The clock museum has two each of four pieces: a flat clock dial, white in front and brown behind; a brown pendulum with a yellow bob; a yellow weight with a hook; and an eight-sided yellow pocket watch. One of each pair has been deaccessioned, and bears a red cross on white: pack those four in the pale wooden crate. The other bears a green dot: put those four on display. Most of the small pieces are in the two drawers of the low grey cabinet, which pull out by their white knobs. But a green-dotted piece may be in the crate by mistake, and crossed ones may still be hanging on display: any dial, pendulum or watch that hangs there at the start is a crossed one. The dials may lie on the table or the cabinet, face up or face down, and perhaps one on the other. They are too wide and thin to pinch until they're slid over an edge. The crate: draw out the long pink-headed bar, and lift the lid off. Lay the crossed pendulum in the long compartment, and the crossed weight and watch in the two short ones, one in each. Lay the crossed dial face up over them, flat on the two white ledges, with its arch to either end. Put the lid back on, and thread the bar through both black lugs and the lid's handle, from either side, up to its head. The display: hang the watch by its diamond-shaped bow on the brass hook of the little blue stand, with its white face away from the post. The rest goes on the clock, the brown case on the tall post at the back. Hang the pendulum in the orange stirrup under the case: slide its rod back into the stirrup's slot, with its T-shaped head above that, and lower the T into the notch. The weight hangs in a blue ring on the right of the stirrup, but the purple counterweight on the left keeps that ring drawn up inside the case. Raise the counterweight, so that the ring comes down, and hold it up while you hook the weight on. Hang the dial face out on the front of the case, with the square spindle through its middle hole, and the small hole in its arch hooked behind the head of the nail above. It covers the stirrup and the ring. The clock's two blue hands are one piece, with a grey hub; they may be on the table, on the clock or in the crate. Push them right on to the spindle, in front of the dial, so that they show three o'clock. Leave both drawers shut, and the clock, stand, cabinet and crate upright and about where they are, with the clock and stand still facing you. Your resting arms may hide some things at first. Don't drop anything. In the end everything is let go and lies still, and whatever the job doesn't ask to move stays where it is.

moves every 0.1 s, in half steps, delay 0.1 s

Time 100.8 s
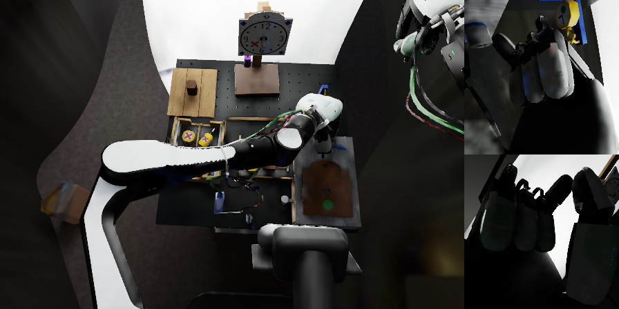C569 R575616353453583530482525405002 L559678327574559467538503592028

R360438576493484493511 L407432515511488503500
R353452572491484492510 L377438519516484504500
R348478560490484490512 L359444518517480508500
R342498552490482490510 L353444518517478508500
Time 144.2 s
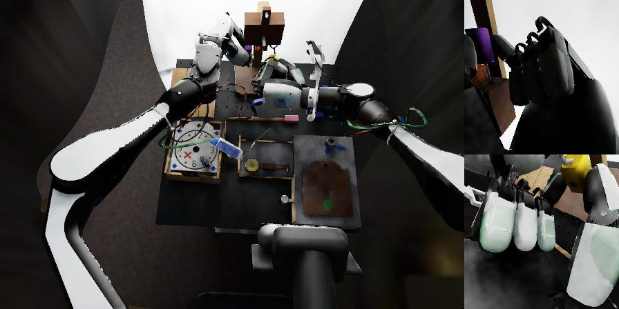C569 R525666375485559579598497521020 L509662381591534526473500596018

R499494504
R499496501
hold
hold
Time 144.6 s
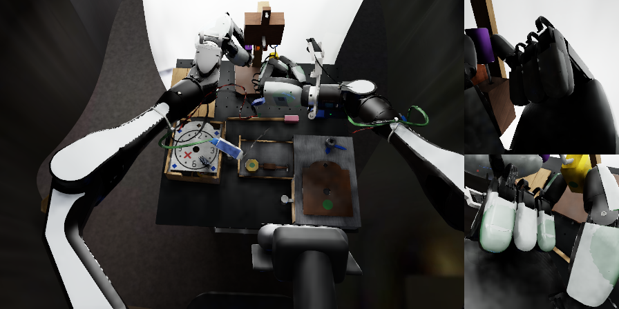C569 R526666376486558580598494521020 L509662381591534526473500596018

hold
R497500503501498501490
R499498507
R500500511501498501490
R497500511
R494502511
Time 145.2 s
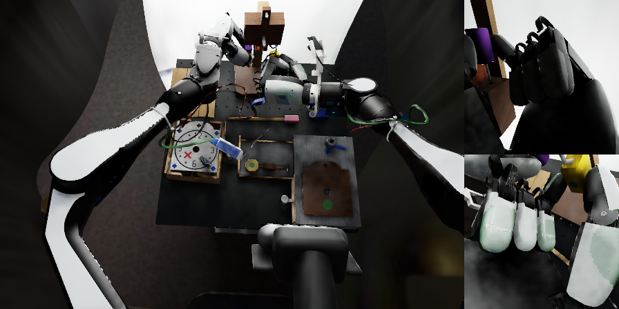C569 R526665377485558580597494522020 L509662381591534526473500596018

R493504510
R500500500
R500500500
hold
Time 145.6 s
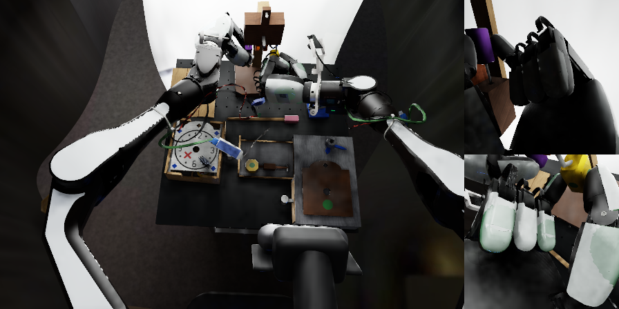C569 R526666378484557580597494523020 L509662381591534526473500596018

hold
hold
R500500503497500503490
R497498503496502504490
R497500506
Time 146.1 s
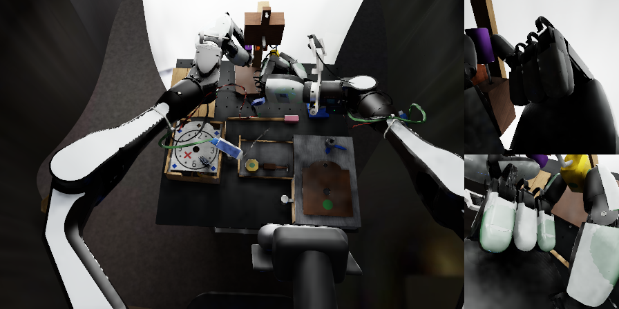C569 R526665378484558580597496523020 L509662381591534526473500596018

R494502509497502503490
R492506509
R500500500500500500490
R500500500
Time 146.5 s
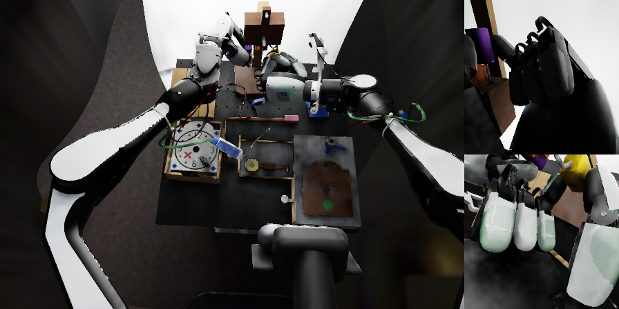C569 R526666379483559579597497523020 L509662381591534526473500596018

hold
hold
hold
R496500501496500501490
R493498501493500504490
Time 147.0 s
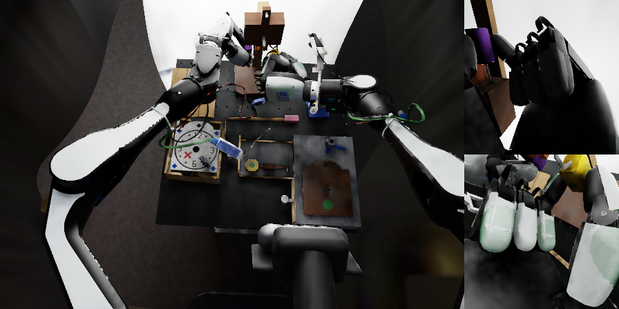C569 R526666379483559579597497523020 L509662381591534526473500596018

R493500504493500504490
R490502507496500504490
R489506506
R489510503
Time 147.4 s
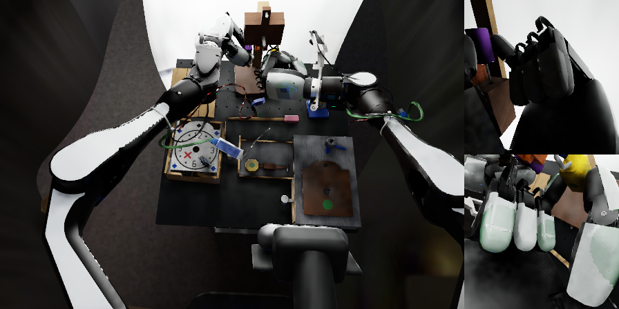C569 R526666380483562577598500522020 L509662381591534526473500596018

R490514499
R493516499
R494516497
R494520497
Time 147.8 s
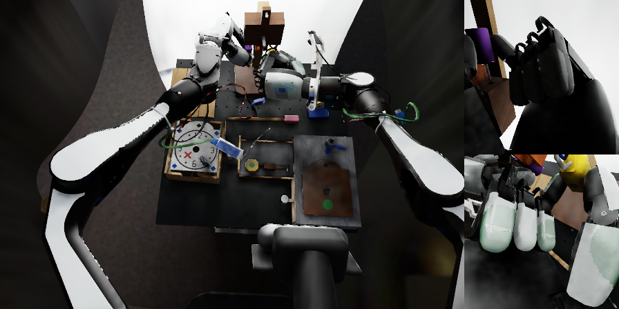C569 R526667381482561577598501522020 L509662381591534526473500596018

R494520494
R494520494
R494516494
R491514494
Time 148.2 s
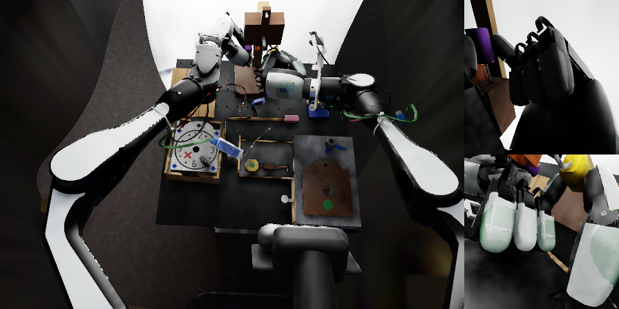C569 R527667381482560578598502521020 L509662381591534526473500596018

R490514493
R490514493
R491514494
R500500500500500500490
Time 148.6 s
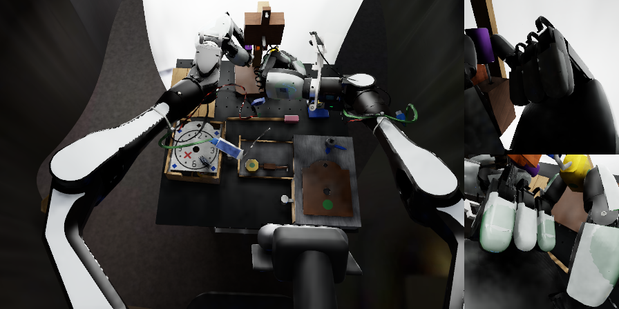C569 R527667381482560578598502521020 L509662381591534526473500596018

hold
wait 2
R497498497499498499490
R494494494496498499490
R494488492496496499490
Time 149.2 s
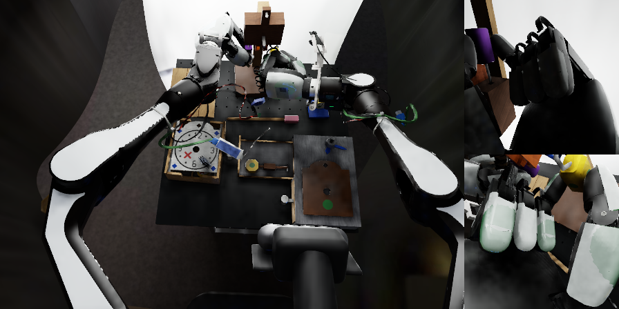C569 R527667381482561577598501521020 L509662381591534526473500596018

R491484489496496499490
R491480486
R493476484500496500490
R496476482501494501490
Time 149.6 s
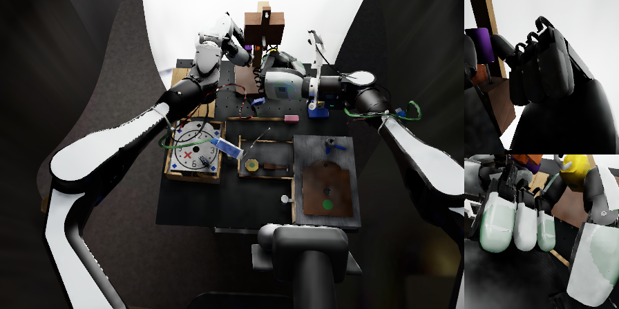C569 R526667380485564575598500520020 L509662381591534526473500596018

R497478477503494503490
R497484472501494504490
R496488468
R508486486
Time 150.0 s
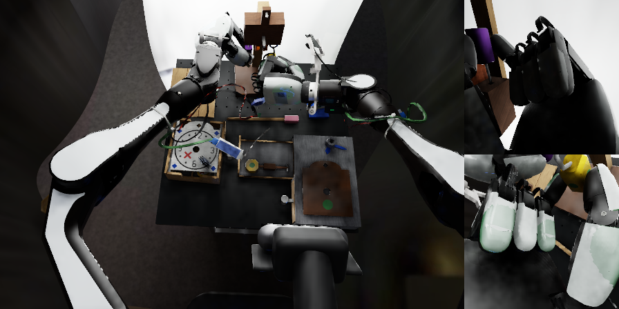C569 R523666374481565574597500525020 L509662381591534526473500596018

R521482496
R528480500504508501490
R524480498503506500490
R518482507
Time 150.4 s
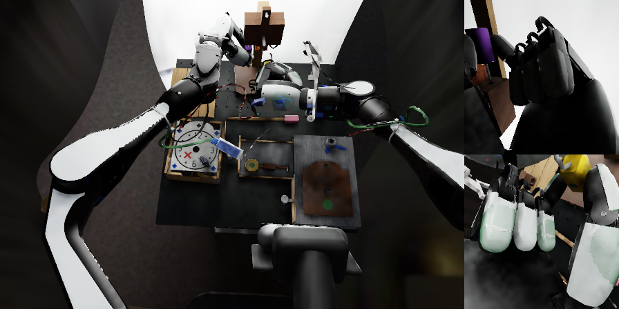C569 R523667371481565574597500525020 L509662381591534526473500596018

R519482518
R516482524504504504490
R513482527504504504490
R507482521
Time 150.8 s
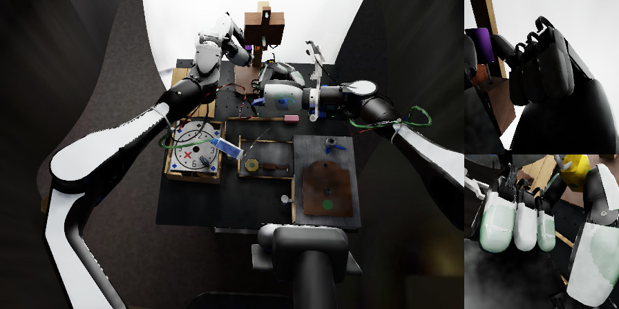C569 R525667372482565574597499524020 L509662381591534526473500596018

R504484513
R503482508
R507482510
R510482510
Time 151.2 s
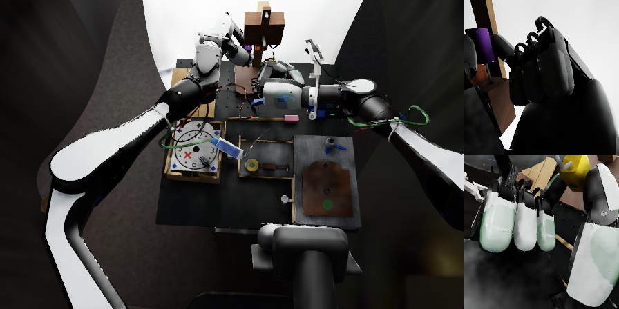C569 R524667373482565574597500524020 L509662381591534526473500596018

R510482510
R509484508
R506490506
R506494503
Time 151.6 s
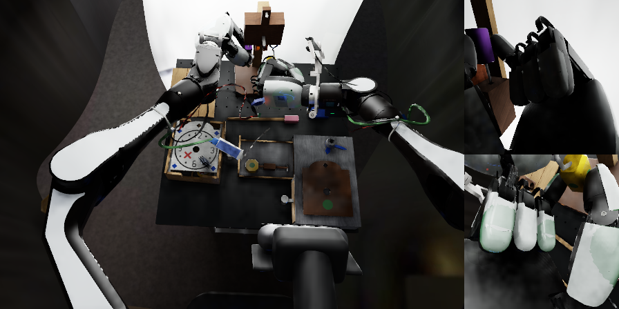C569 R524665373481564574597501524020 L509662381591534526473500596018

R504498501
hold
hold
hold
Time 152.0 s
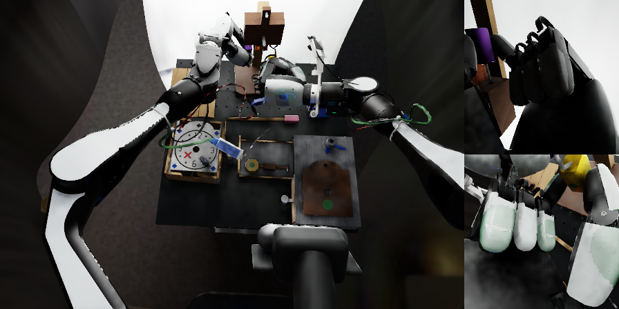C569 R525665374482564575597501523020 L509662381591534526473500596018

R499500504500500497490
R500500506
R499500510
R500502511499502496490
R497504511
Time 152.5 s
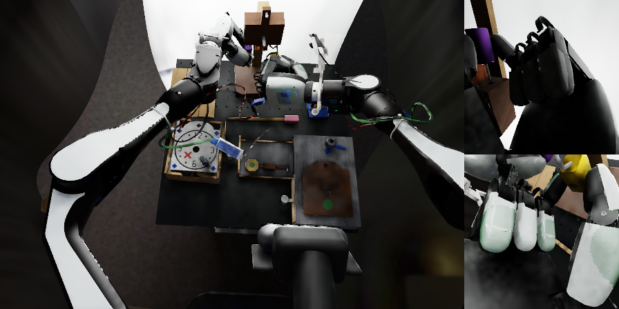C569 R526665375483564575597499523020 L509662381591534526473500596018

R494500511500500497490
R494500511
R493502510
R493506510
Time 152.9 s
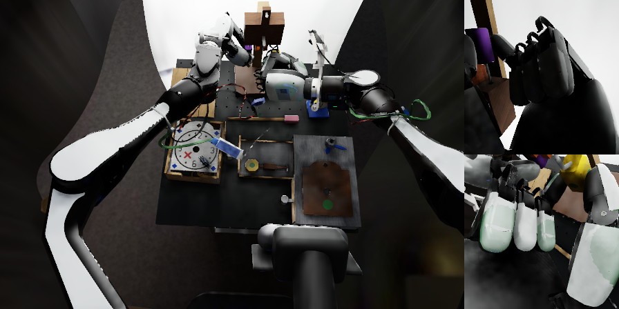C569 R527665378485565575598497522020 L509662381591534526473500596018

R492506509
R492508509
R500500500
R500500500
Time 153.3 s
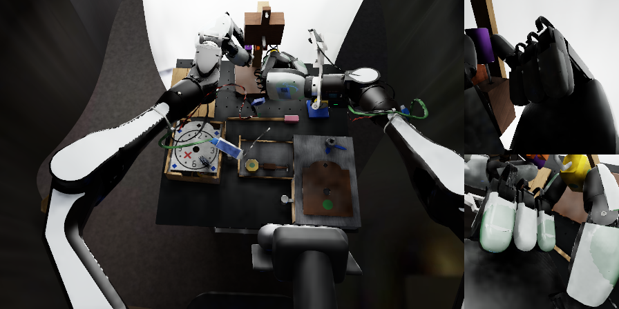C569 R526666378484565574597497523020 L509662381591533526473500596018

hold
hold
hold
R496498499
R493496499499500501490
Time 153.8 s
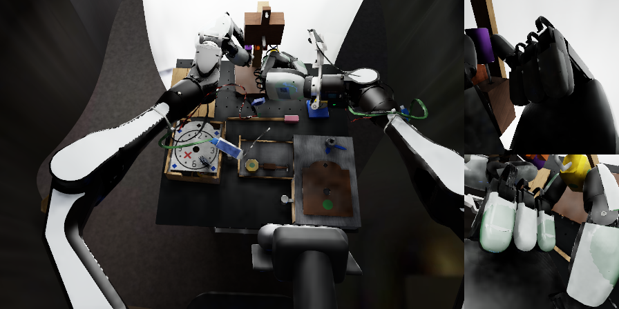C569 R526666379485565574597497523020 L509662381591533526473500596018

R493494493
R493492487497500503490
R496494476
R500496472
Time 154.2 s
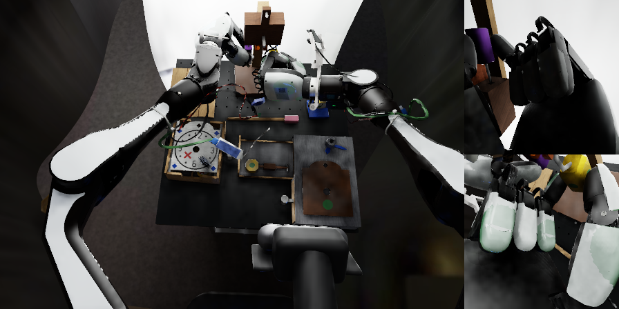C569 R525665377484565574598499522020 L509662381591533526473500596018

R508500480
R514502486
R511502486
R510502487
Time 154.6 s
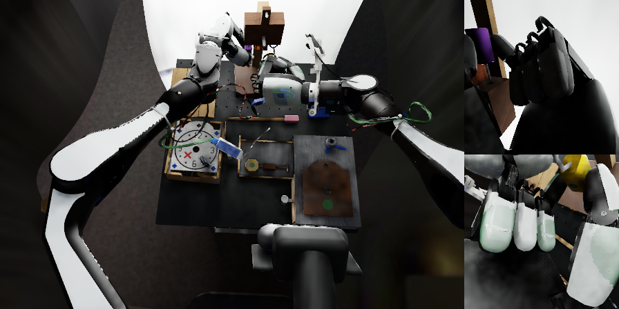C569 R524664373484565574597499522020 L509662381591533526473500596018

R506502497
R504502507
R503504514
R500504514
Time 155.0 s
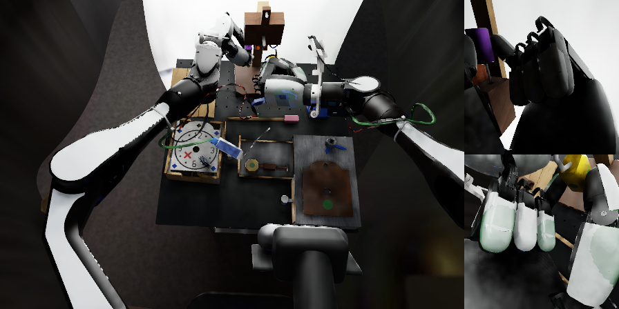C569 R526664373484566574598499522020 L509662381591533526473500596018

R493502507
R492502500
R491502497
R496502499
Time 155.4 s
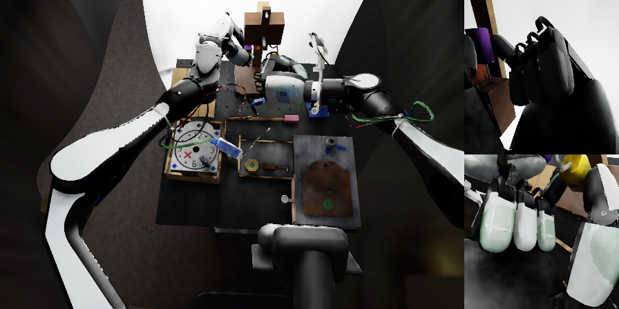C569 R526664375484565574598499522020 L509662381591533526473500596018

hold
hold
hold
hold
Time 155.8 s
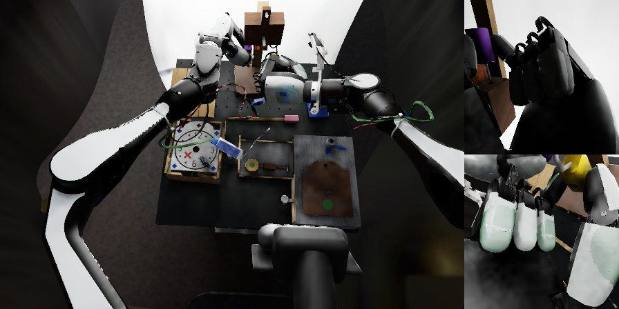C569 R526664375484566574598499522020 L509662381591533526473500596018

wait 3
R500498503
R497498506
R499496510
R497498511499500499490
R496498513
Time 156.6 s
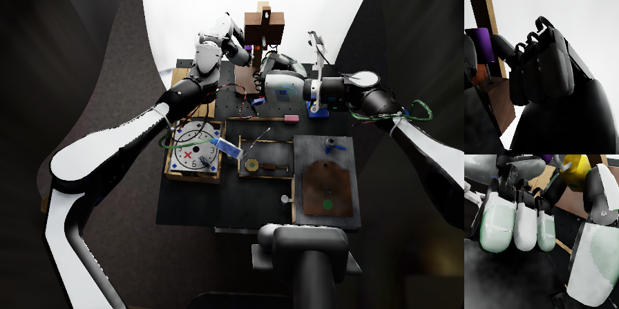C569 R526664376484566573598499522020 L509662381591533526473500596018

R496498513
R494500511
R494504511
R493506513
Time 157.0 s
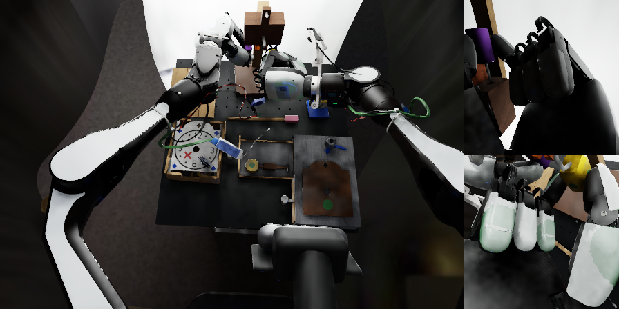C569 R526664378484567573597498523020 L509662381591533526473500596018

R500500500500500500490
R500500500
hold
R504500501
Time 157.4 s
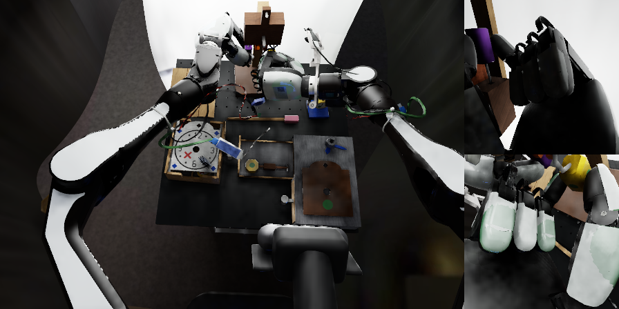C569 R524665378483567572597499524020 L509662381591534526473500596018

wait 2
R504500501
R506496503
R507492504500504500490
R507490499
R507488493
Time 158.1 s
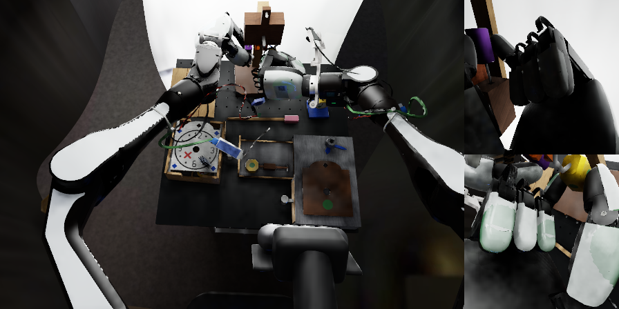C569 R525665378484567572597498523020 L509662381591534526473500596018

R506492483
R507494476
R507494482
R507496484
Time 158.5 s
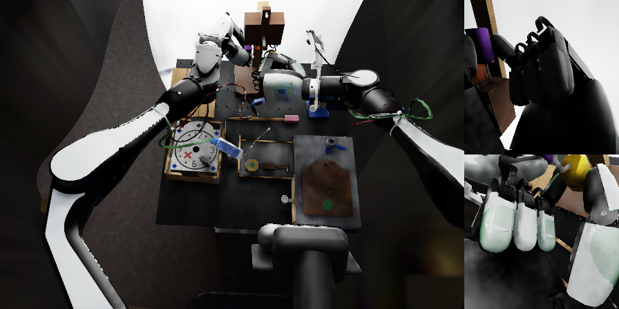C569 R525664375484567573597499522020 L509662381591534526473500596018

R508498486
R508500486
R506502494
R504502507
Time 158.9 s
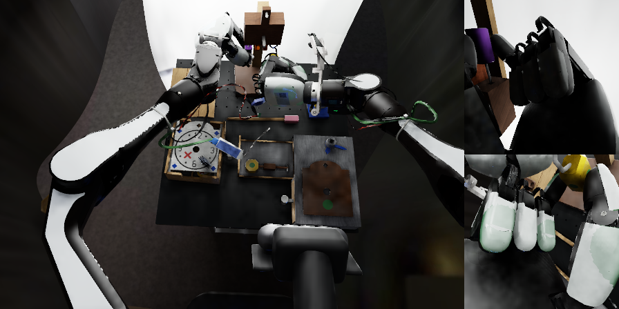C569 R525663372484567573597499522020 L509662381591534526473500596018

R503502514
R500502517
R494500509
R489500500
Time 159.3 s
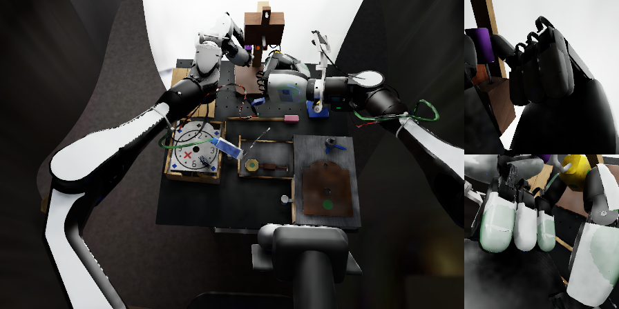C569 R528663375486567573598498521020 L509662381591534526473500596018

R490500499
R496500499
hold
hold
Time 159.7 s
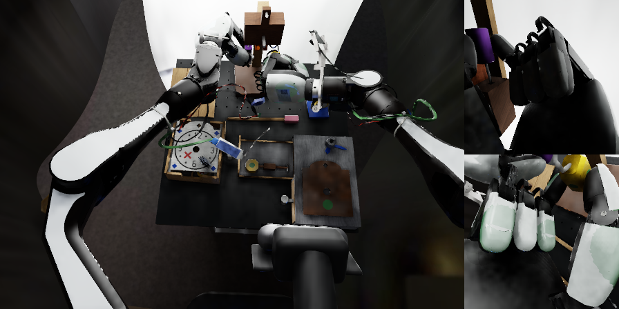C569 R526663375485567573598498521020 L509662381591534526473500596018

hold
R497500503
R496500504
R496498504499500501490
R496498504
R497498506
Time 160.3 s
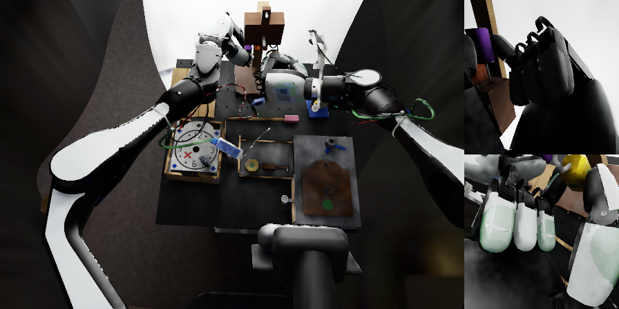C569 R526663375485567572598499522020 L509662381591534526473500596018

R499496504
R499496501
R500496503
R500496503
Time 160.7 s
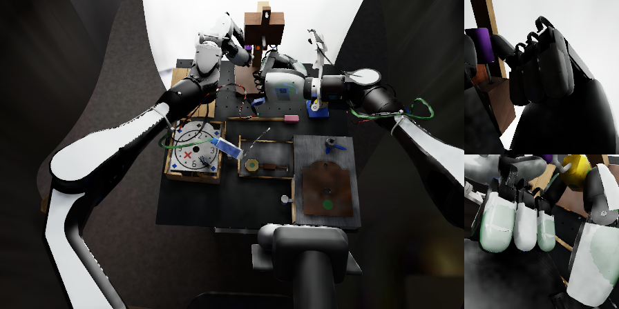C569 R526664375484568572598499522020 L509662381591534526473500596018

R500496503
R499496501
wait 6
R500498506499500501490
R500498508
R500498511499502499490
R502498516
R500498517
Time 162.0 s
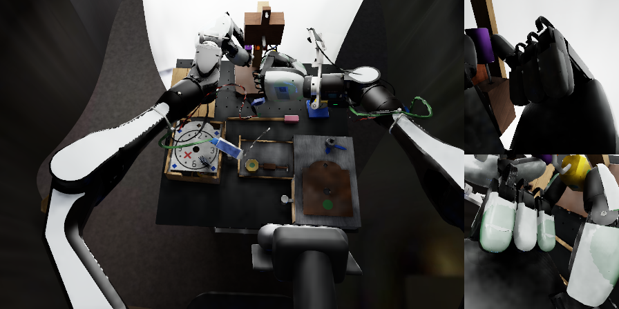C569 R525664376484569571597499523020 L509662381591534526473500596018

R502498518
R500502517
R497504514
R500508514
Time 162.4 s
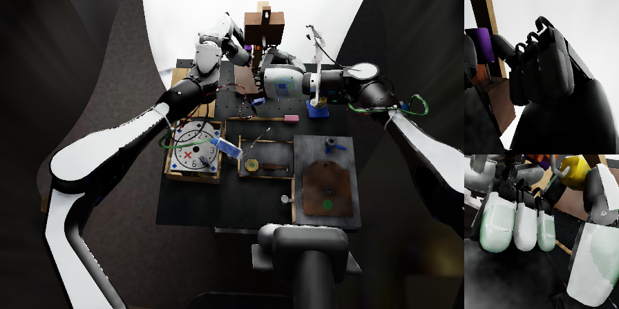C569 R525664378484569570597499523020 L509662381591533526472500596018

R500500500500500500490
R500500500
hold
hold
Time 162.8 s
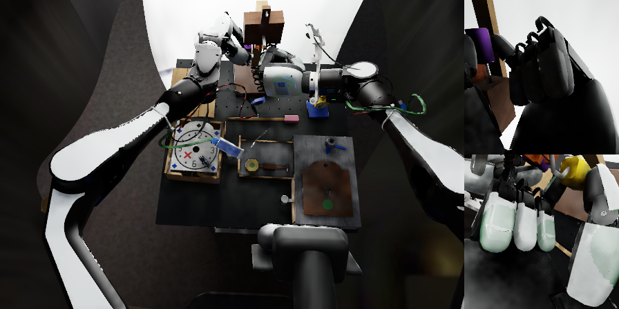C569 R525664379484569571597499523020 L508662382590533527472499596018

hold
hold
R503498503
R501496504500500503490
R500496508
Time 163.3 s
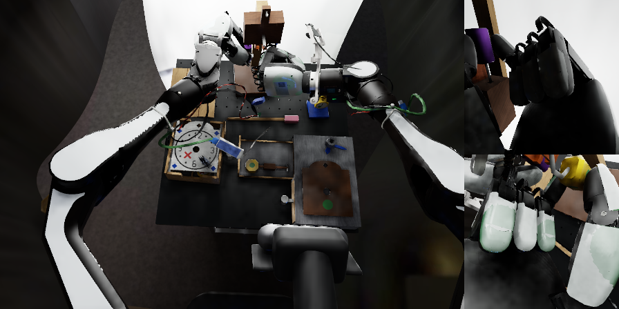C569 R525664379483569570597499524020 L508662382590533527472499596018

R500496511
R499500513
R500504517
R500500500500500500490
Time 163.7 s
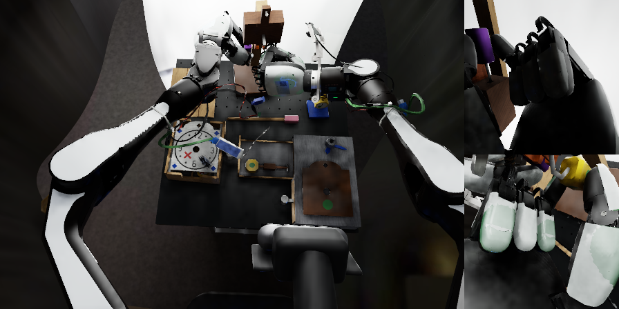C569 R525664380481569570597501526020 L508661382590533527472499596018

R500500500
hold
hold
hold
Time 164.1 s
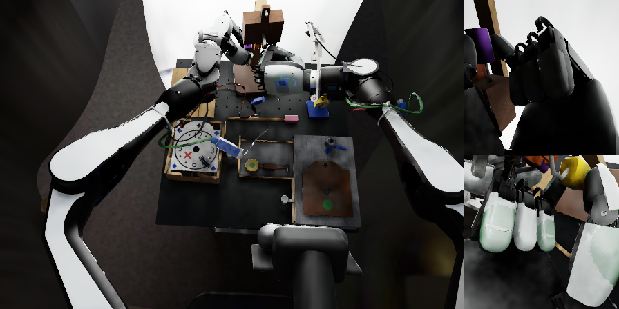C569 R524664380482569570597501525020 L508661382590533527472499596018

hold
R501506493
R503510486
R504516482503498494490
R508520480504498487490
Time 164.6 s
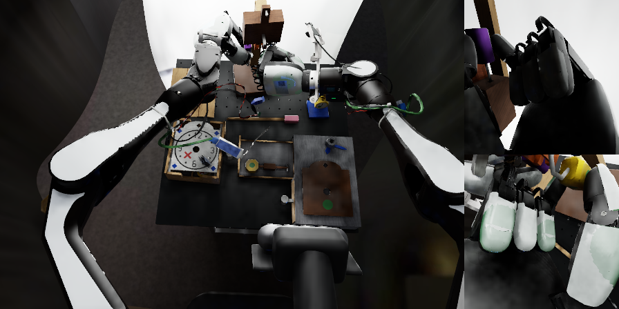C569 R524664379482568571597500524020 L508661382590533527472499596018

R515522484508498477490
R520520491513498467490
R523516497514498466490
R520512500514500466490
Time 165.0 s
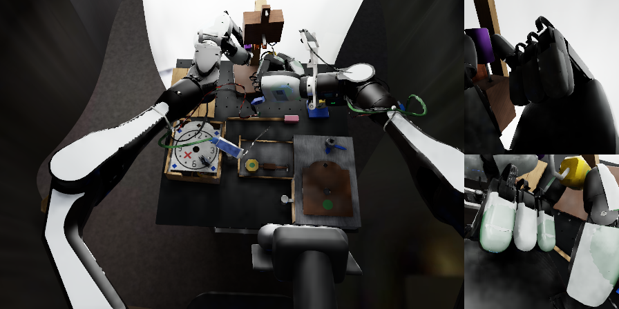C569 R525666378491565576595483525020 L508661382590533527472499596018

R516512504510500473490
R510510507508498480490
R504510504504498490490
R501512504
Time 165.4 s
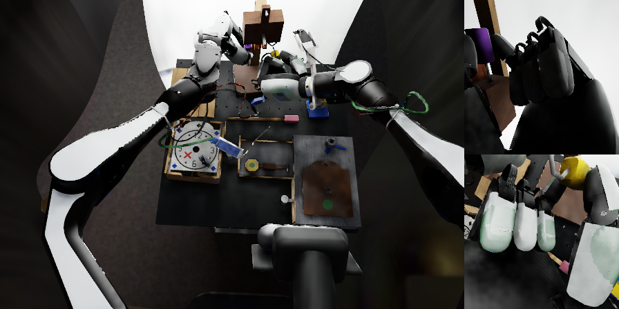C569 R528666379500559581592468523020 L508661382590533527472499596018

R497514503
R497516500
R496514496
R496514493
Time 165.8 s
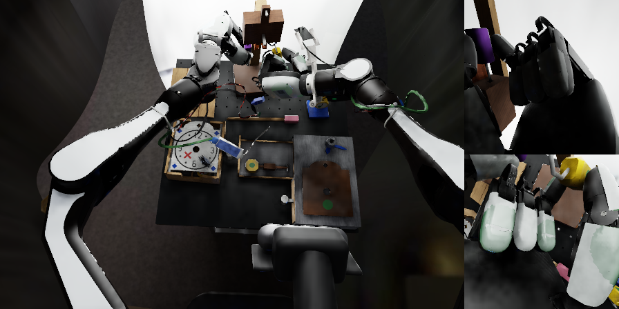C569 R528666381501558581592467522020 L508661382590533527472499596018

R496514493
R499514493
R499514493
R500512494
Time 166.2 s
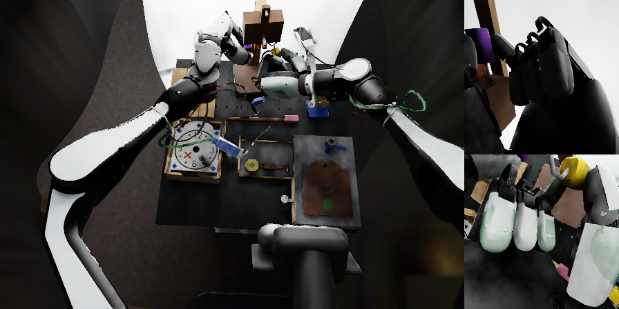C569 R528666381501558581592467523020 L508661382590533527472499596018

R501508496
R500506497
hold
hold
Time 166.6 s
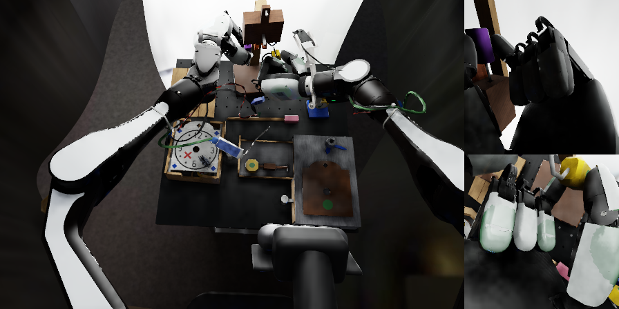C569 R528668381501559581591466523020 L508661382590533527472499596018

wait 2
R497498503500500503490
R496496507499500507490
R494496511499500507490
R494498514
